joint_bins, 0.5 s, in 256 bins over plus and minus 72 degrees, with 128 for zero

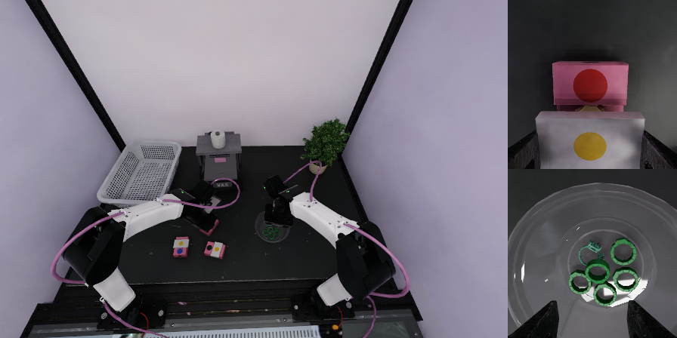R joints 27 87 60 -50 -1 37, 273 -164 87, 19 11 -97, -16 -98 -14, 39. L joints -36 100 65 -41 0 -4, 294 98 50, 20 -14 -97, -52 -85 1, 53. Camera -113 -54 847, 65 -4 -76, -4 -100 2

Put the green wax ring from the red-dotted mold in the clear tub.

128 128 128 128 128 128 112 128 129 128 128 128 128 131
